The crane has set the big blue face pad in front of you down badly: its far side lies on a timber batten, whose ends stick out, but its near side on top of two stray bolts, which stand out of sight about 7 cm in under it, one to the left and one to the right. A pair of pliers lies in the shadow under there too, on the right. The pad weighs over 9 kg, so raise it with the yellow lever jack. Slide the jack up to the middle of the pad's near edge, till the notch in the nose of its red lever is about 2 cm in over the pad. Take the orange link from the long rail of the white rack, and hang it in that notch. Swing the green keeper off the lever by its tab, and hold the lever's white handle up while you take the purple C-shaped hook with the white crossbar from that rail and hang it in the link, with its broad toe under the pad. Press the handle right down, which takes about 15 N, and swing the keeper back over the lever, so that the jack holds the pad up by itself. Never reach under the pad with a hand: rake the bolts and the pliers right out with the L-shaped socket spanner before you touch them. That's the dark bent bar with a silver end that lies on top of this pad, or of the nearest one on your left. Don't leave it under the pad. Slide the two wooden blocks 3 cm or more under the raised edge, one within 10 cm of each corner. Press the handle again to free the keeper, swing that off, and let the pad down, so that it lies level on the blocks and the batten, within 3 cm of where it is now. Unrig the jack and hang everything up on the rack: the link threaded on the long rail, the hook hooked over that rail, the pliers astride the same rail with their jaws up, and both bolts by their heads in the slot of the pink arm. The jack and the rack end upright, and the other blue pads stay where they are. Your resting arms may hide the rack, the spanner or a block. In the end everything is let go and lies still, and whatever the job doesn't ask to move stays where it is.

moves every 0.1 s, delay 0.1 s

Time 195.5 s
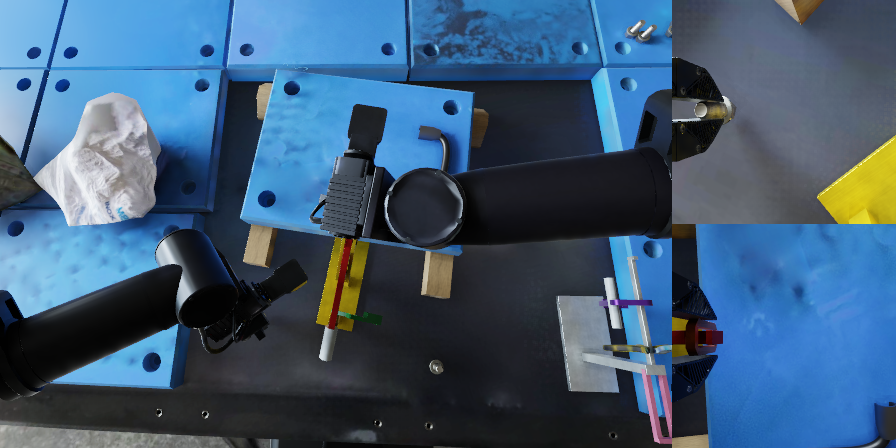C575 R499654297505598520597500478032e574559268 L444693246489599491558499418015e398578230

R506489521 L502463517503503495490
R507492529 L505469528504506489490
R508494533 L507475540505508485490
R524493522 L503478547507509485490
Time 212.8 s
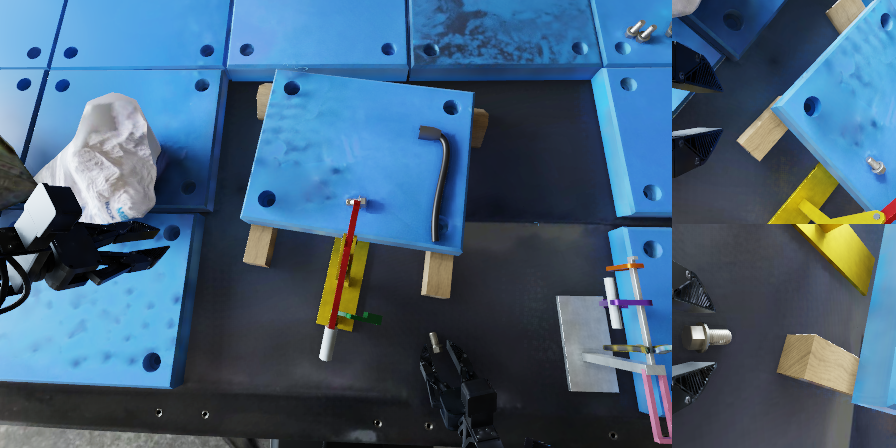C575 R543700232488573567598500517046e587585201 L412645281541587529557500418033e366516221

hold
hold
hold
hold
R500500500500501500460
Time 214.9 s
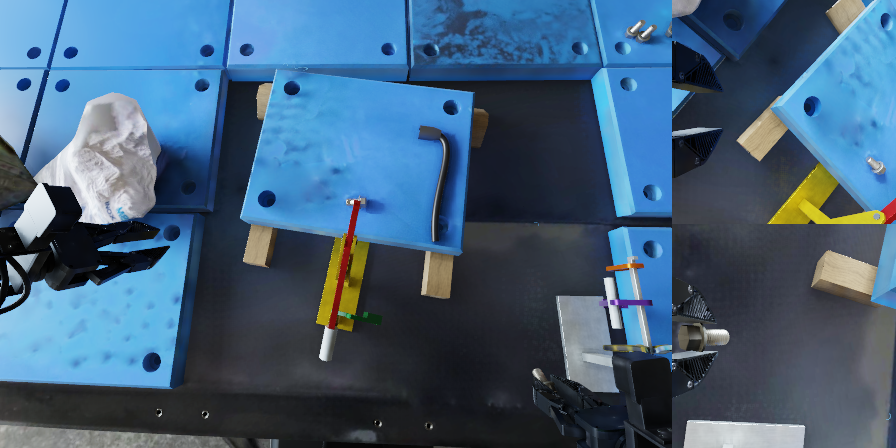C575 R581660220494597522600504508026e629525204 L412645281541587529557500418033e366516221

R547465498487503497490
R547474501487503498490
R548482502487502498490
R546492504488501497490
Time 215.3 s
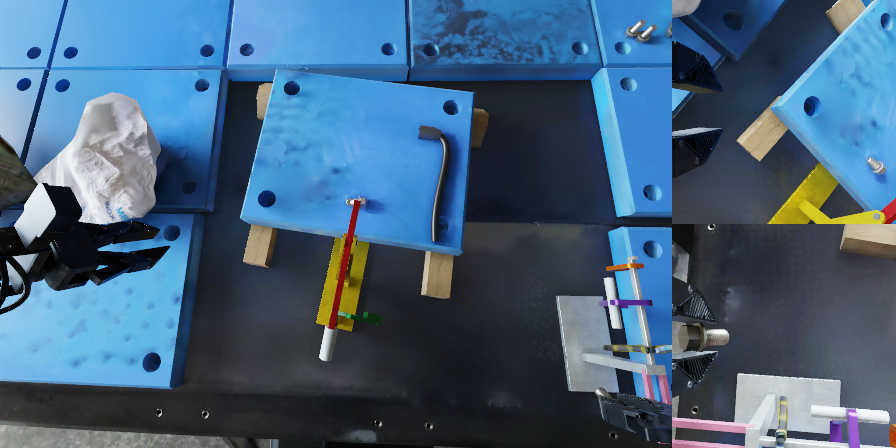C575 R601647215496600496600504503026e628505198 L412645281541587529557500418033e366516221

R544500504488502497490e502504513
R538507505488502498490e505514517
R537511503489501498490
R530510502491501499490
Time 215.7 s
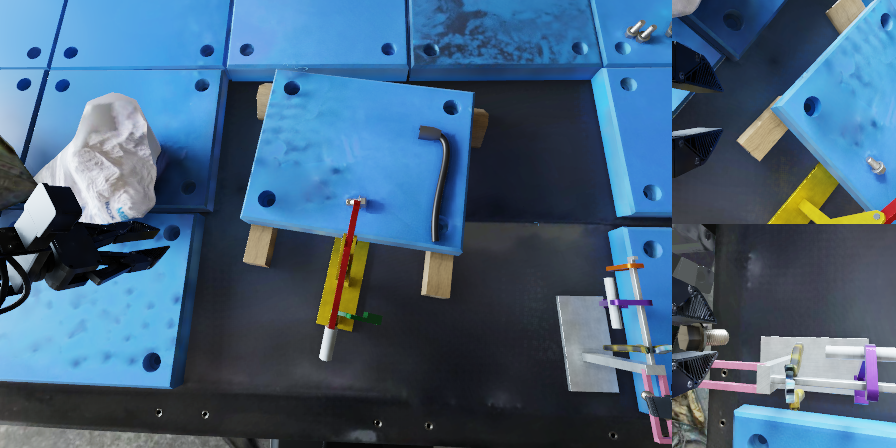C575 R616649215499598480600501500026e629506202 L412645281541587529557500418033e366516221

R526508502492502499490
R517506502495501499490
R511504503497501499490
R505502501
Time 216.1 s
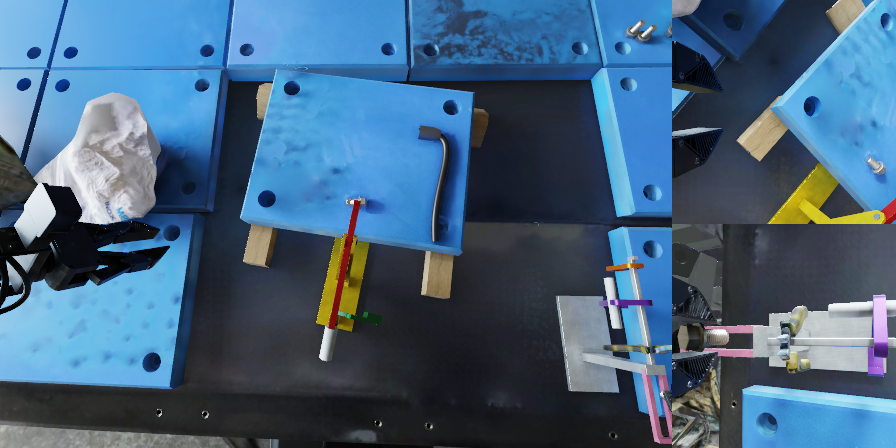C575 R625652215499595470600500498026e630513206 L412645281541587529557500418033e366516221

R502501502
hold
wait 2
R499502501
R499504502
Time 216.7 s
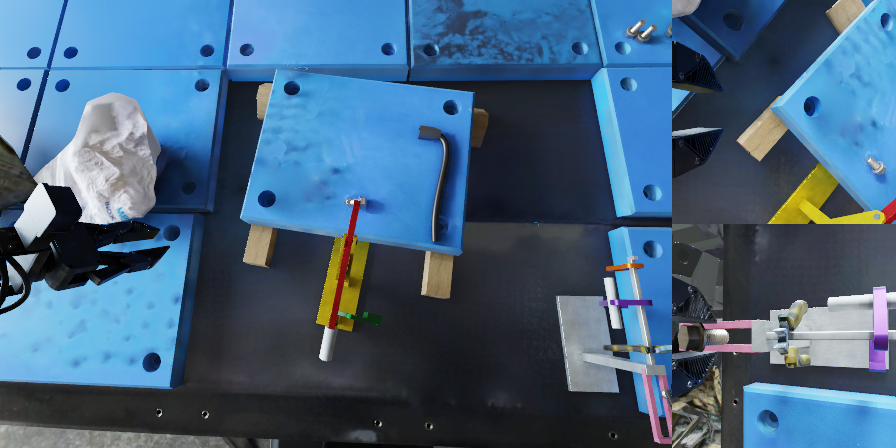C575 R626652215499595469600500497026e630515206 L412645281541587529557500418033e366516221

R499507502
R500509501
R500510500
R501509498
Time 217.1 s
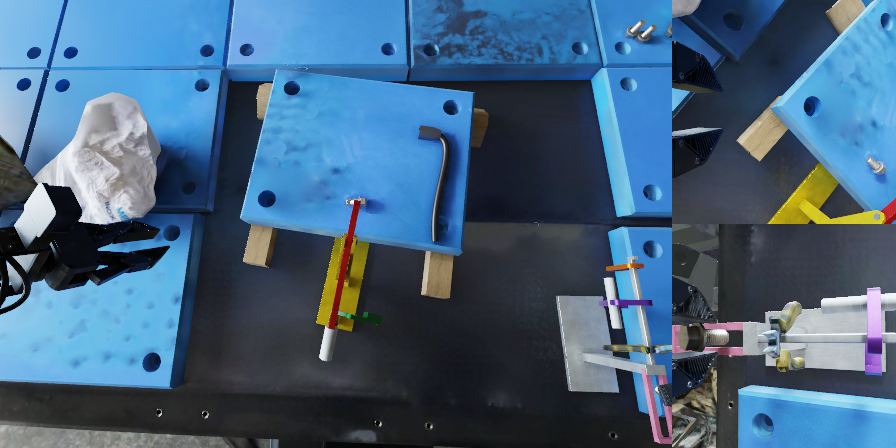C575 R625655217499595469600500497026e630517208 L412645281541587529557500418033e366516221

R500507498
R500507498
R500507498
R501507498
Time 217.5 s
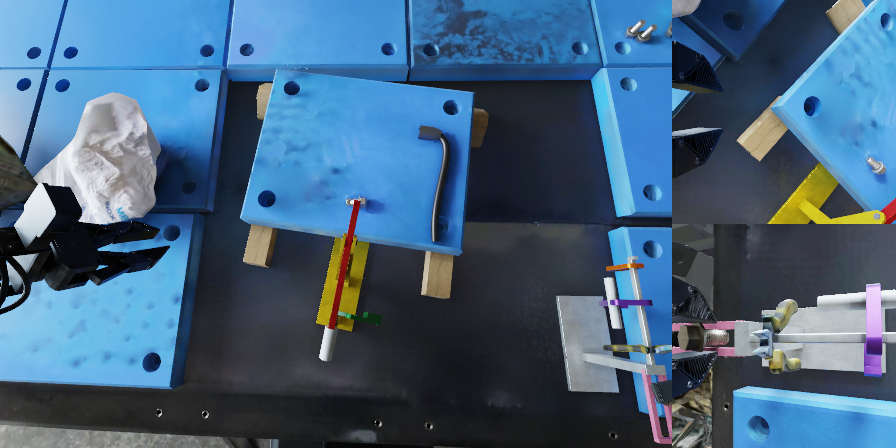C575 R625658217499595469600500497026e630520208 L412645281541587529557500418033e366516221

R501504498
R500502499
hold
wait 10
R500501498500500500522
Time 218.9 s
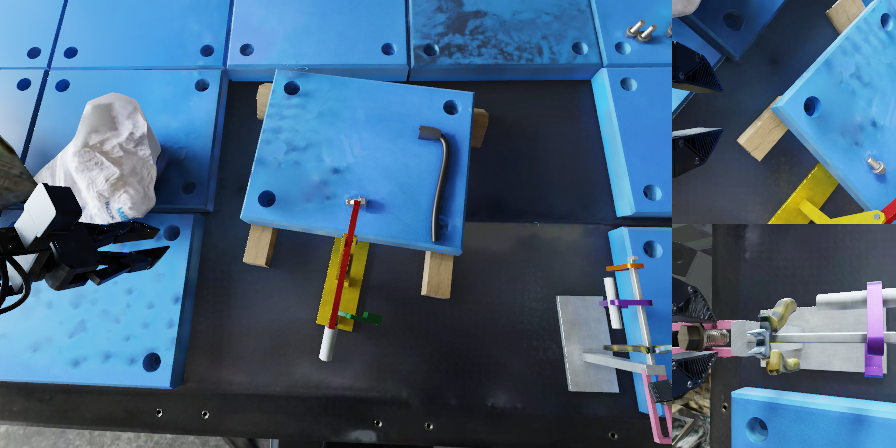C575 R625659216499595469600500497026e630521209 L412645281541587529557500418033e366516221

R500501498500500500522
R501500499500499500518
R501500499500499500507
R498485501
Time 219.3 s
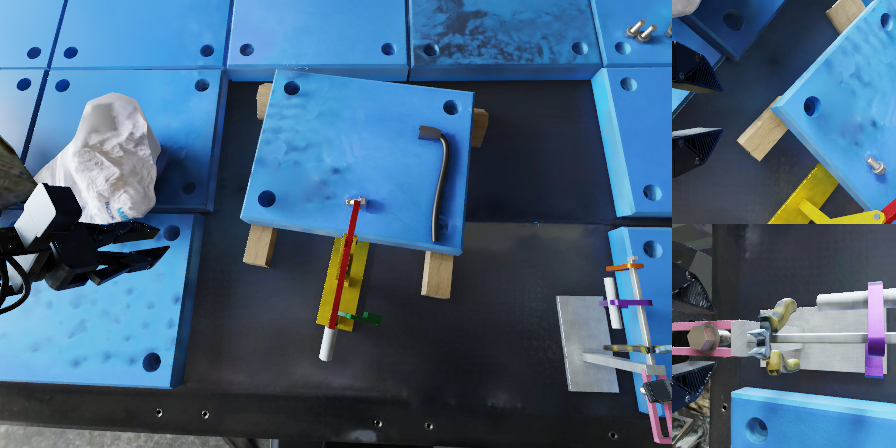C575 R625659216499595469600500498045e630519208 L412645281541587529557500418033e366516221

R496470504501498501500
R483476522505492504500
R468489537508487507500
R456497544509485509500
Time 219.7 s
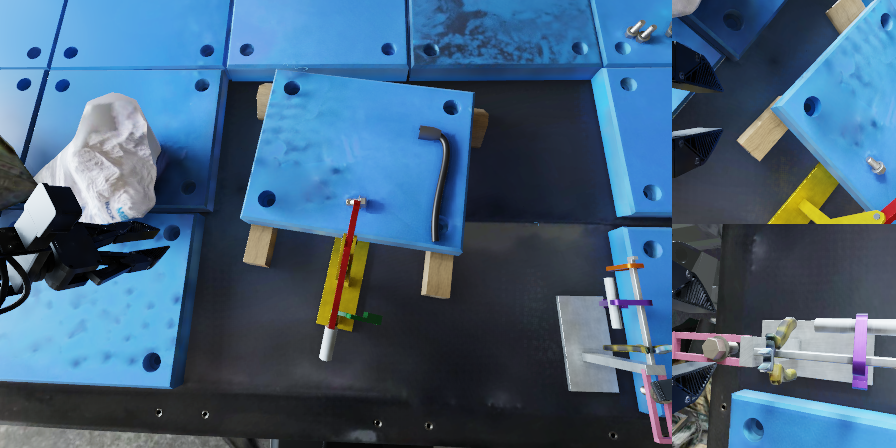C575 R620651221497596473600504505046e630515207 L412645281541587529557500418033e366516221

R456500544509485509500
R456500544510485509500
R457500544510485509500
R456500544509485509500
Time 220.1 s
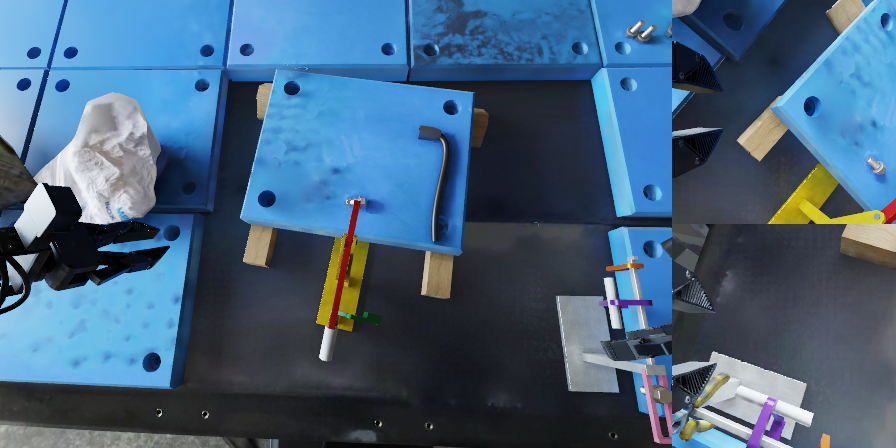C575 R601651241488598486594516531046e630521211 L412645281541587529557500418033e366516221

R455500545509485509500
R455500545510485509500
R456499544510485509500
R456499543509485509500
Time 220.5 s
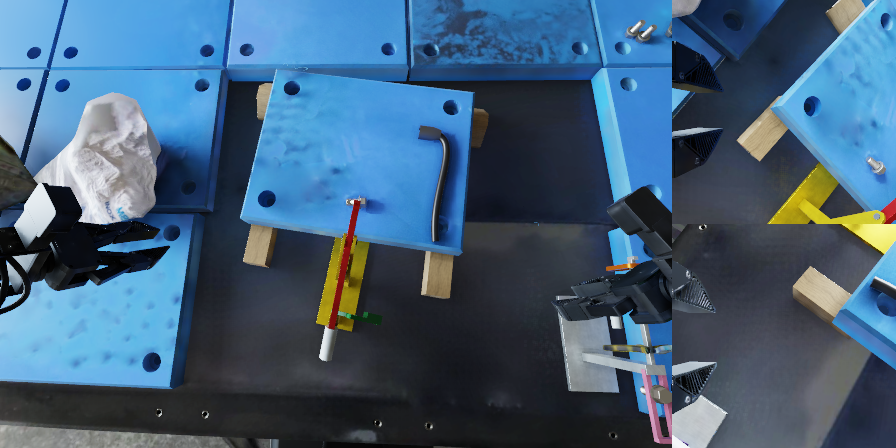C575 R583651259478597495582521553046e629529217 L412645281541587529557500418033e366516221

R456499544509485509500
R456500544509485509500
R457500545510485509500e488530516
R457500544510485509500e486531516
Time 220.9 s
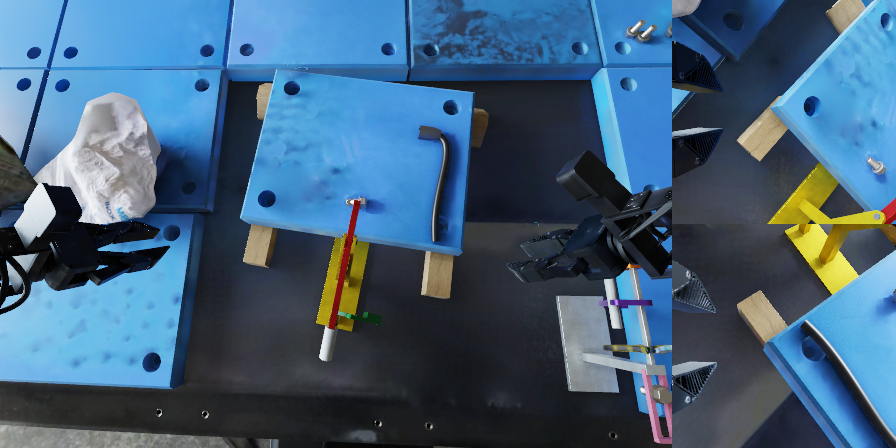C575 R568651275468595500567522571046e626538223 L412645281541587529557500418033e366516221

R455501540508486509500
R455503537508486509500
R455503538509486509500
R457508530509485509500
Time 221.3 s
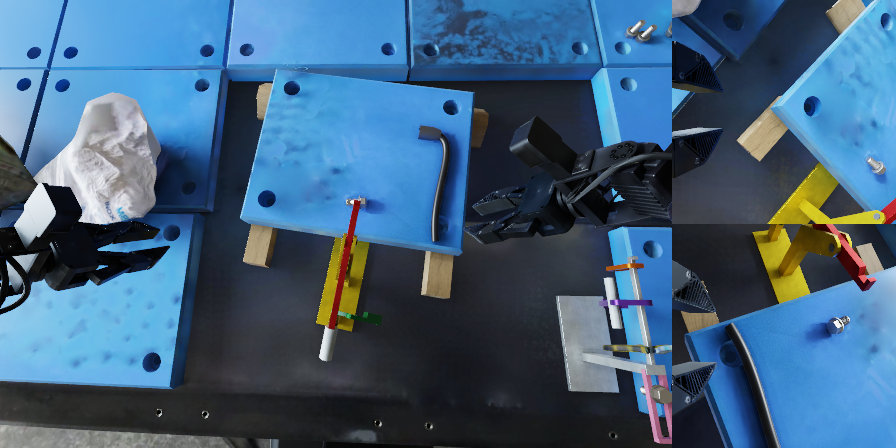C575 R550652292455589504546520586046e619549231 L412645281541587529557500418033e366516221

R456511526509485509500
R458516518508486508500
R458517514508486508500
R459520508507486508500
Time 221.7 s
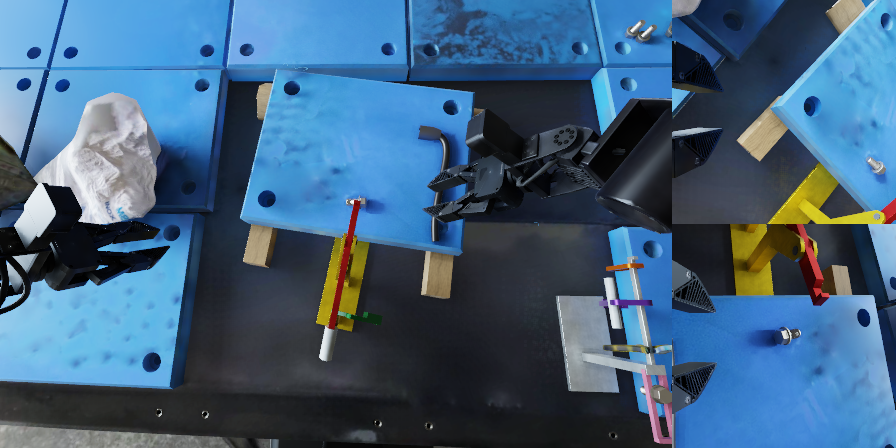C575 R529657303441581504521510597046e608560239 L412645281541587529557500418033e366516221

R460522507507487507500e468528510
R466520504506489506500e470524508
R470516502505492506500
R483512502503494503500
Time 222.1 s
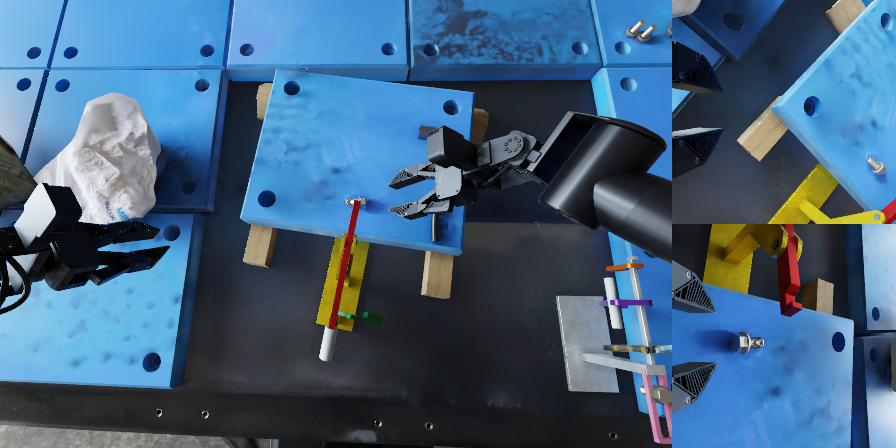C575 R514664306433574502504501600046e598568244 L412645281541587529557500418033e366516221

R488509500501496502500
R495504502
R499502500
hold
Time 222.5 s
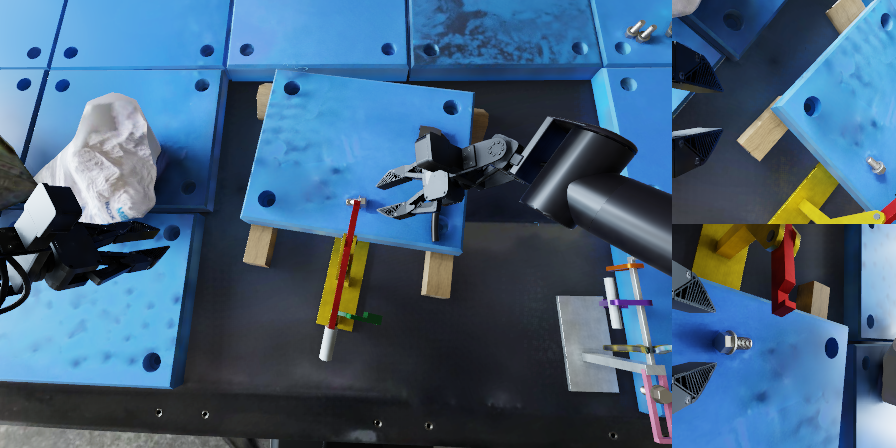C575 R511666306432573500501501600046e593571245 L412645281541587529557500418033e366516221

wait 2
R491504501501502500500
R483508503501506500500
R476514500500505500500
R474517500499503501500
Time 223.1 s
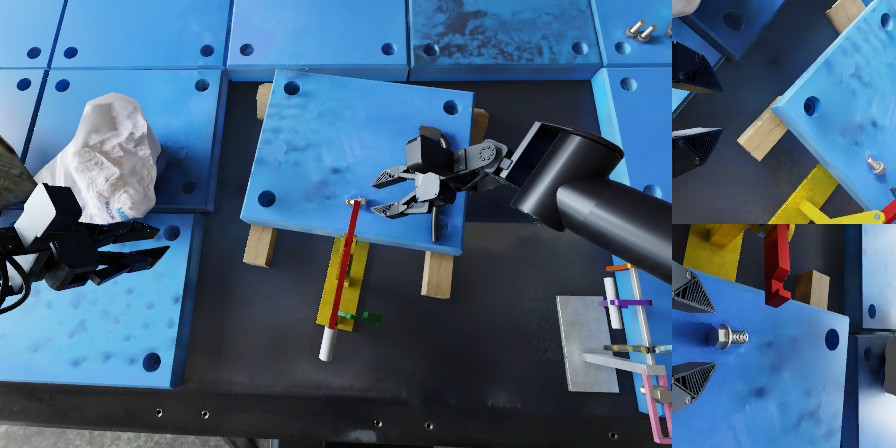C575 R507668307432573504506499600046e591572245 L412645281541587529557500418033e366516221

R481516500
R487513499
R495508500
R498503499
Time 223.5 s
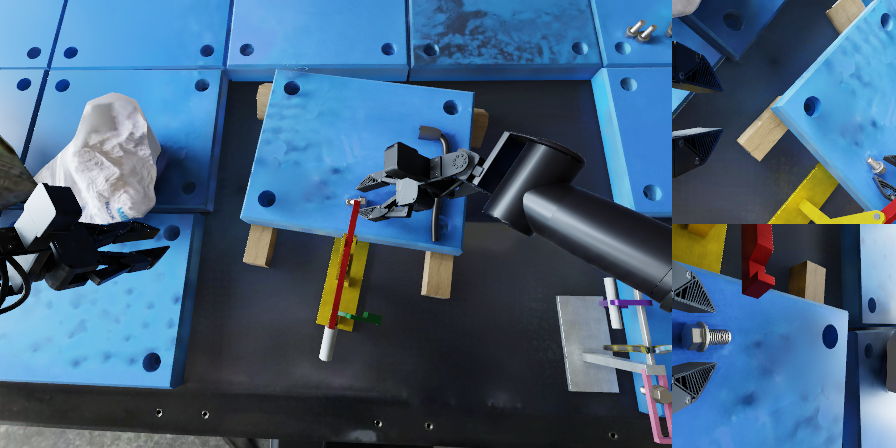C575 R500674308431573505508500600046e584576247 L412645281541587529557500418033e366516221

hold
hold
hold
R500500500500500499460
R500500500500500499460
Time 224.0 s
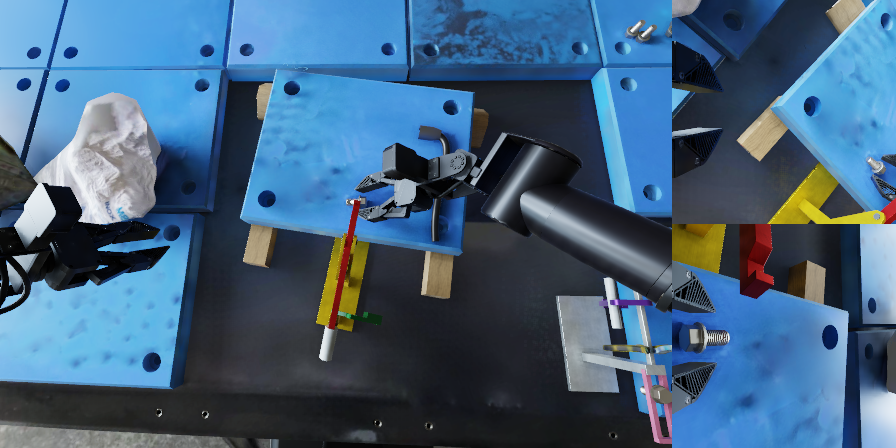C575 R500674307432573505508500600035e583576247 L412645281541587529557500418033e366516221

R500499500500500500466
R501499501500500500476
R501486501500500500476
R501472500500501500476
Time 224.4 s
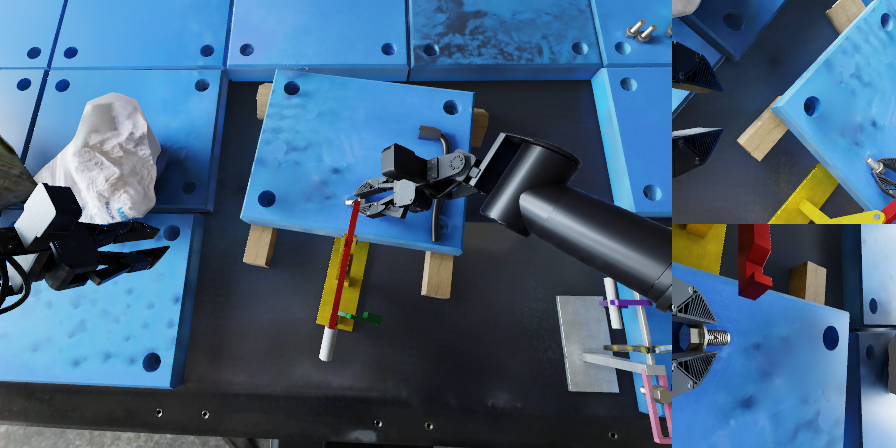C575 R500674307432573505508501600026e585575246 L412645281541587529557500418033e366516221

R513468489499504499490
R526473476497507497490
R538483463494509495490
R539487458493510494490
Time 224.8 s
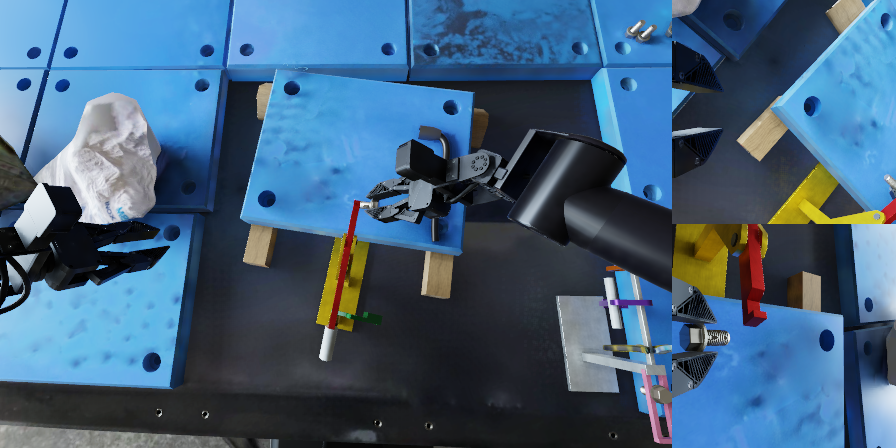C575 R510663298437577508518505598026e600569238 L412645281541587529557500418033e366516221

R541490456493511494490
R541490456493510494490e533480465
R542491455492510494490e529477466
R541489456493511494490
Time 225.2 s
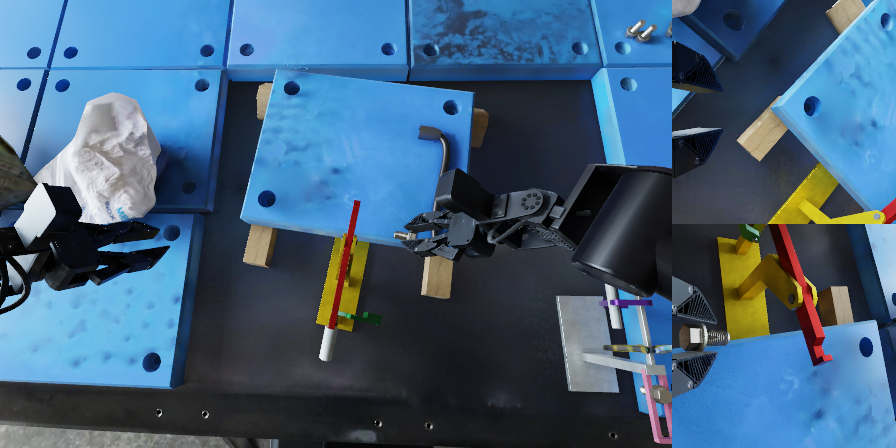C575 R527659281445583509534513593026e614559226 L412645281541587529557500418033e366516221

R543490456493511493490
R542490456492511494490
R542491456492511494490
R543492456493510493490
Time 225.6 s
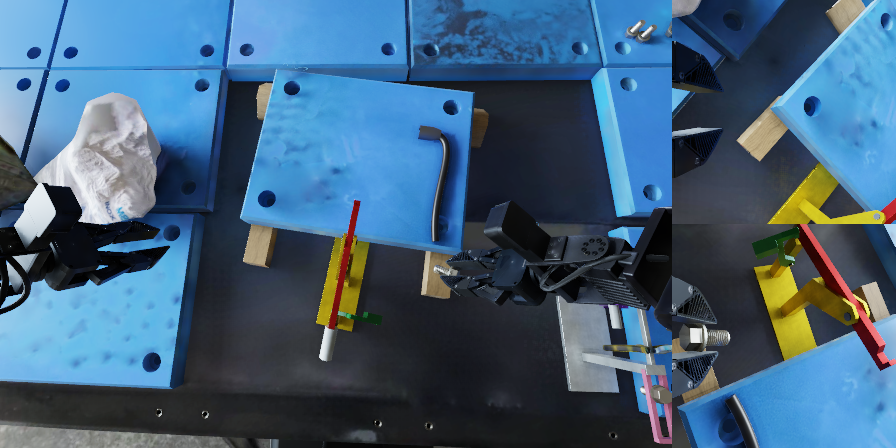C575 R545655263455589508551519584026e624544216 L412645281541587529557500418033e366516221

R543491456493510493490
R543491455492511493490
R544491455492511493490
R543492454492510493490
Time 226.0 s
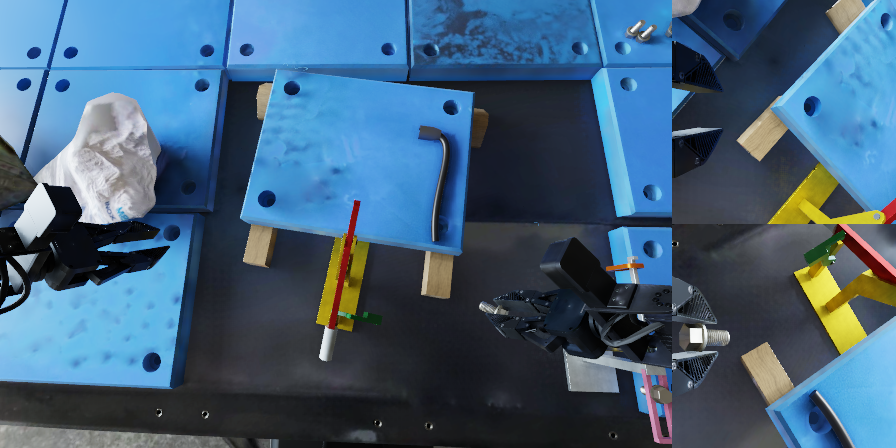C575 R562651246464593505566521572026e629526211 L412645281541587529557500418033e366516221

R544492453492510493490
R543491453492511493490
R544491453492511493490
R543491453492511493490e495463508
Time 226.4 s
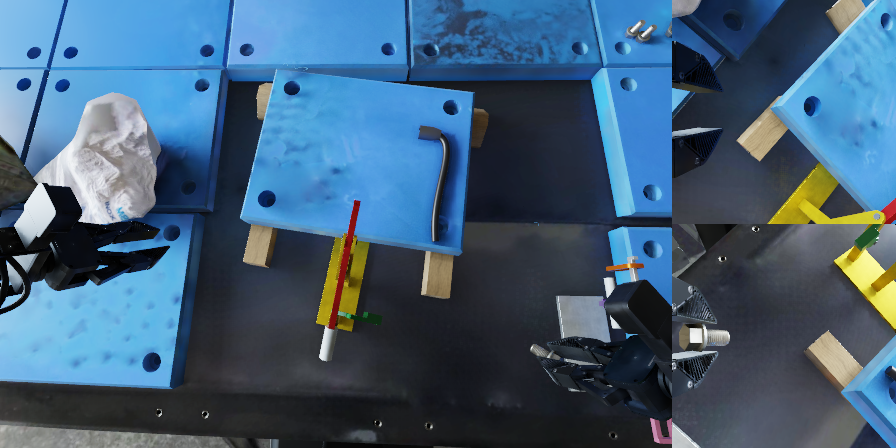C575 R577648230473596501577521561026e630510210 L412645281541587529557500418033e366516221

R544492455491512493490e494469510
R545494455490511493490
R545497463490513492490
R544500470490515491490
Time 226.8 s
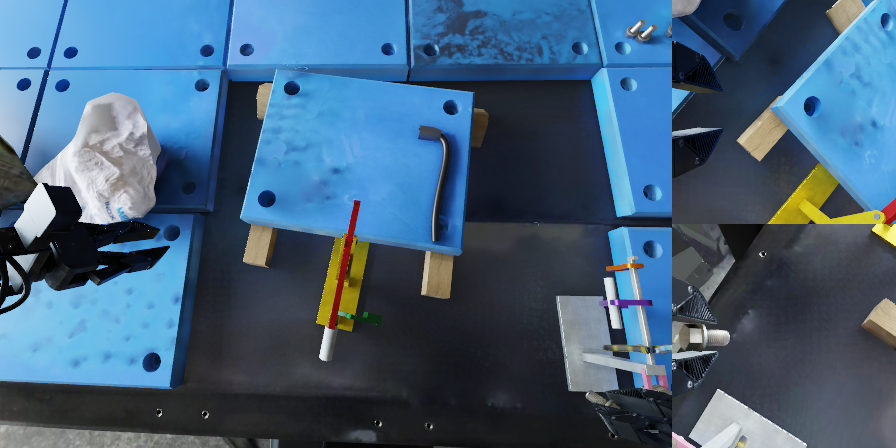C575 R595645213482598493588519543026e628499212 L412645281541587529557500418033e366516221

R542504481490515491490
R541507487490515490490
R538511497491515490490
R535512502491515491490
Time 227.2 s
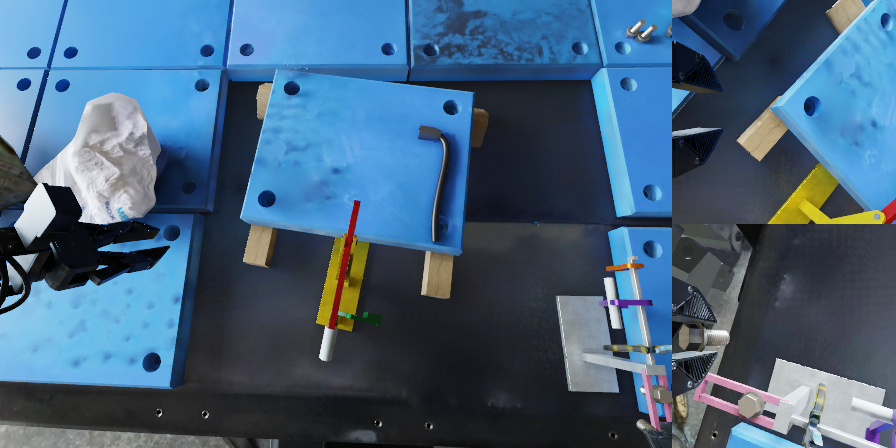C575 R612647204493598481598511519026e628499213 L412645281541587529557500418033e366516221

R530511505493513493490
R525510505494510494490
R517507503496507495490
R510505505498505497490
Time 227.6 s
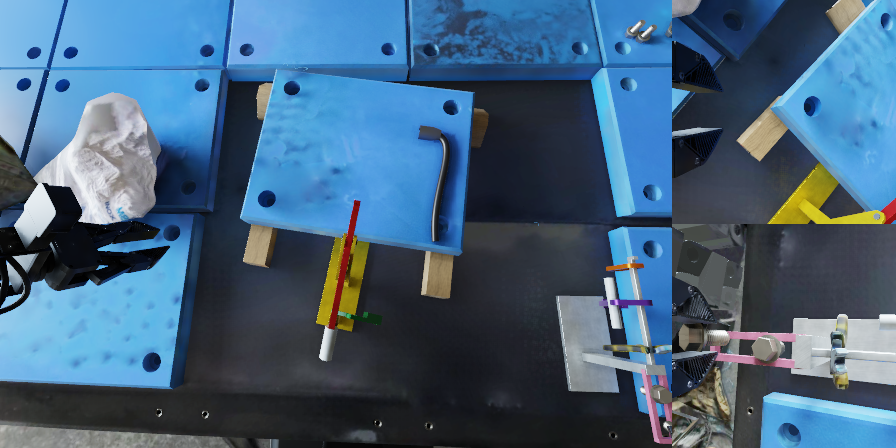C575 R625652204499595470600501500026e629506212 L412645281541587529557500418033e366516221

R504502502
R502501503
hold
hold
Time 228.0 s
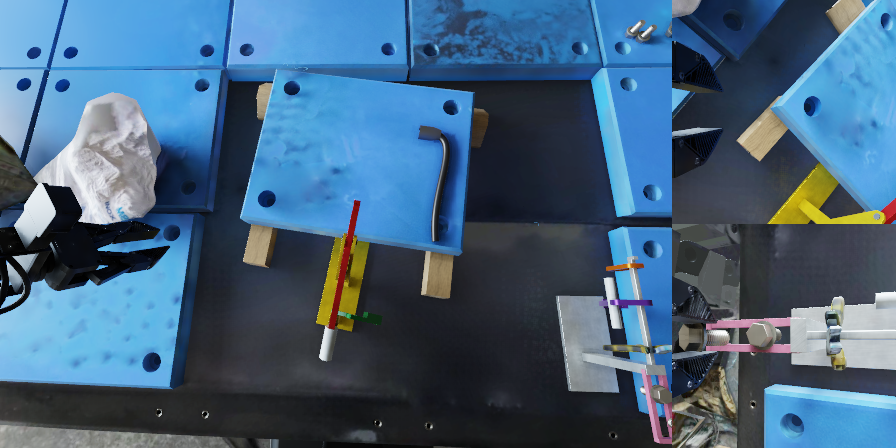C575 R626652205499595469600500498026e629508212 L412645281541587529557500418033e366516221

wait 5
R498503501
R497506502
R498509501
R500509500
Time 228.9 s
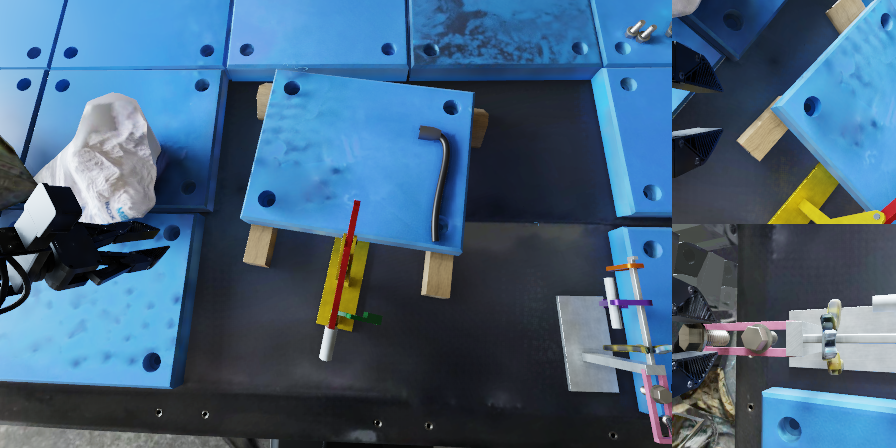C575 R625654205499595469600500497026e630510212 L412645281541587529557500418033e366516221

R500508500
R500507499
R500508499
R500508499
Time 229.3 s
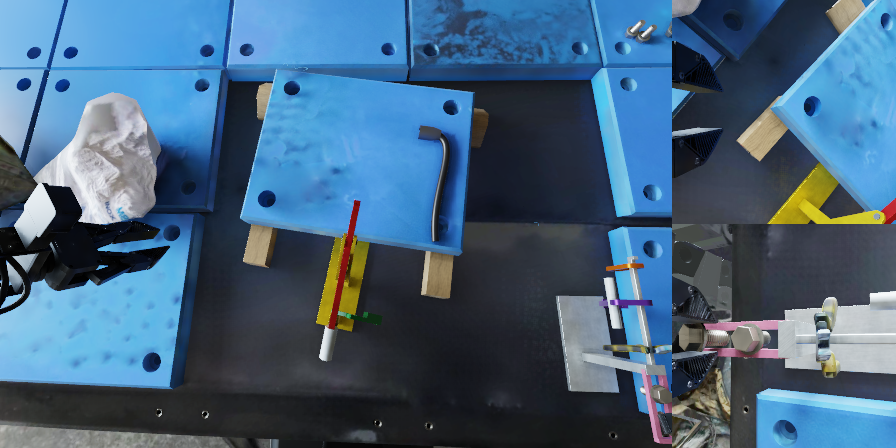C575 R625658206499595469600500497026e630513211 L412645281541587529557500418033e366516221

R500506499
R500503499
hold
hold
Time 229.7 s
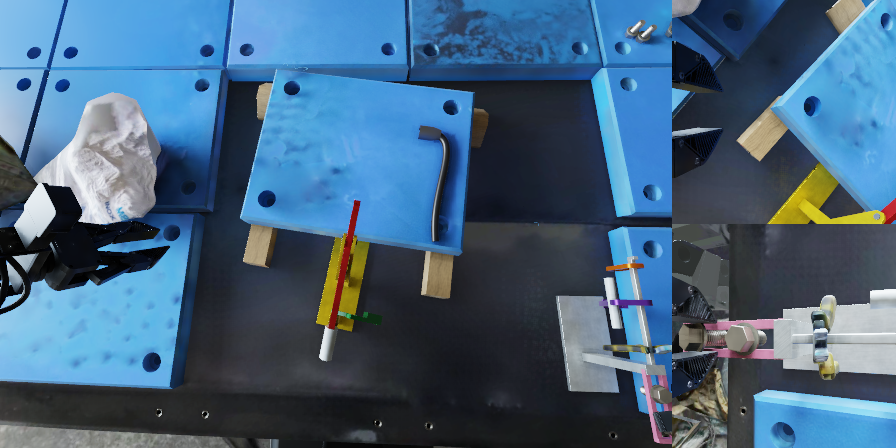C575 R625659206499595469600500497026e630515211 L412645281541587529557500418033e366516221

hold
R500500499500500500522
R500499499500500500522
R500499499500500500518
R501499500500500500507
R499482501
